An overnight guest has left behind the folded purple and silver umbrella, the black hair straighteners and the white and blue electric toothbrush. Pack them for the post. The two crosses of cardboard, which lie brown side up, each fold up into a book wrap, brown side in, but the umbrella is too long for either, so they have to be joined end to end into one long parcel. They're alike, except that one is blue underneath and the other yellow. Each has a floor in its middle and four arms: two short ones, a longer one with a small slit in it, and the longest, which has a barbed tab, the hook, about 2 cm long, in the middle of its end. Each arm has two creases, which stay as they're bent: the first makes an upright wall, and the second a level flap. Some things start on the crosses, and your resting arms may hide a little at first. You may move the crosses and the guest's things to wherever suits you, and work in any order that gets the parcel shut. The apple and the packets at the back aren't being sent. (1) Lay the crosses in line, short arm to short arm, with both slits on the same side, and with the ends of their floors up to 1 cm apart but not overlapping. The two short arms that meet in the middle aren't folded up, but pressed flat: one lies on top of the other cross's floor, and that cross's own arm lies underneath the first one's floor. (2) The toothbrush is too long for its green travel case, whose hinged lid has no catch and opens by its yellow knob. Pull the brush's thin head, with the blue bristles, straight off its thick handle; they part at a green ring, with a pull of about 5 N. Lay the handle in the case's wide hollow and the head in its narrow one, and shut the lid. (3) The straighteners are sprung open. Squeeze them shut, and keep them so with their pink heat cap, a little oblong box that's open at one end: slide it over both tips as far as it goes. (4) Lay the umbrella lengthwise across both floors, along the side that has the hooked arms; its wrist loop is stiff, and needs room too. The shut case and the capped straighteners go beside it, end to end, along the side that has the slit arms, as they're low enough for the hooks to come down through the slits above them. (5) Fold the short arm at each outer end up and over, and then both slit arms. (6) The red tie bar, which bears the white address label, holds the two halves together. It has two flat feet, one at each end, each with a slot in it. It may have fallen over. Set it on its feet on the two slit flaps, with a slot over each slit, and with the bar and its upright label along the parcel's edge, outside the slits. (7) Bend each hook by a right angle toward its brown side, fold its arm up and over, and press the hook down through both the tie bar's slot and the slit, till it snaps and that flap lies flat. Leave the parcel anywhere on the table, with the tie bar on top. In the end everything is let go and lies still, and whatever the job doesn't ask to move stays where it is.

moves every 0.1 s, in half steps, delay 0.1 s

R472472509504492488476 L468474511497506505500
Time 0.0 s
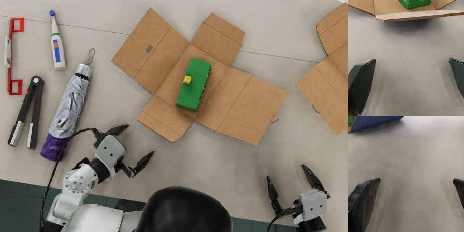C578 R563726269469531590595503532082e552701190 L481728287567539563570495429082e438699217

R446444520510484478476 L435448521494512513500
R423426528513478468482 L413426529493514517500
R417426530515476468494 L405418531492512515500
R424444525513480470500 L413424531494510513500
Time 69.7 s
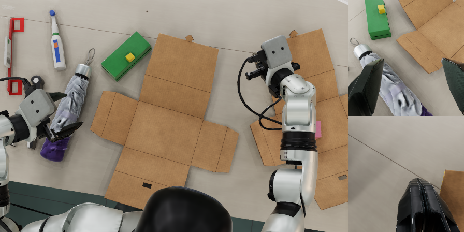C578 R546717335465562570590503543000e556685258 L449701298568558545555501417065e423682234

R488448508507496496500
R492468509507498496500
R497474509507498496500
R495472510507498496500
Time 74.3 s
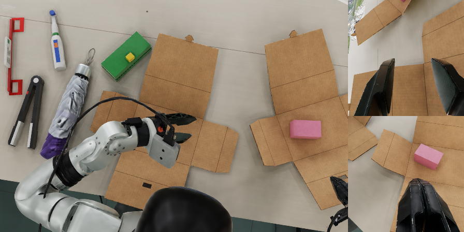C578 R579701264462557572588499547000e571685195 L512712291588543520478574437040e435699256

R508502493e501486491 L585524476530536509495
R505500496e502486493 L585524476530536509500
L578524476528532510495
L566520478524528509500
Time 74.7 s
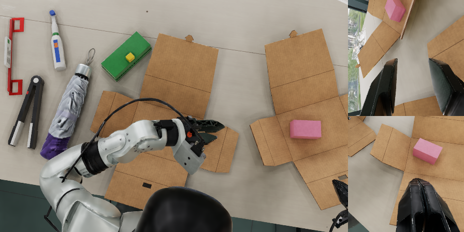C578 R580702263463559571589499546000e571683194 L527715288589544511465583457034e445703265

L555516482521524506500
L535508486514516504500
L532504487511514503500
L530498488511514501500
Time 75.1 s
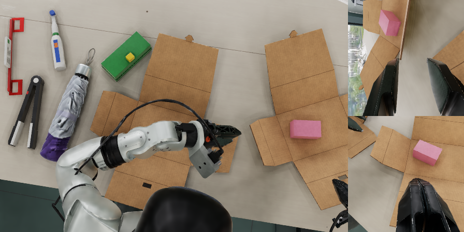C578 R580701263463559572589500546000e571683194 L535718287588547506457585470031e452704270

L532498487511514501500
L528498489511512501500
L528496489510512499500
L526494489510512499500
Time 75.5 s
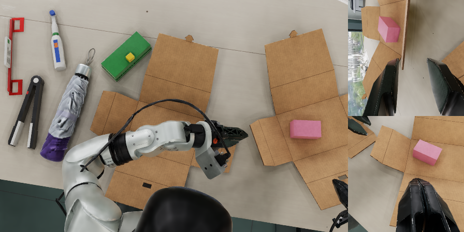C578 R580701263463559572589500546000e571683194 L539719286588548504454586477031e455704271

L524494490508510499500
L524492490508510497500
L520492491506508498500
L514492491506506498500
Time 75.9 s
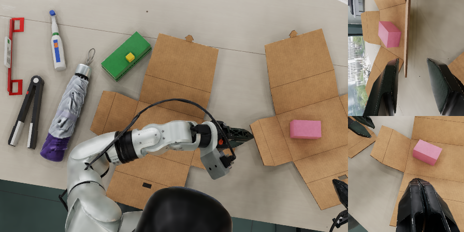C578 R580701263463559572589500546000e571683194 L541720286587549502453586481031e458703273

L510490492503506497500
L510488492503504497500
L510488492503504497500
L510486492503504497500
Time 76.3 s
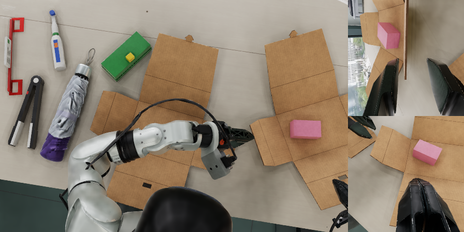C578 R580701263463559572589500546000e571683194 L542720286587549502452586482031e458703273

L508490491503504497500
L503494495
L501496497
hold
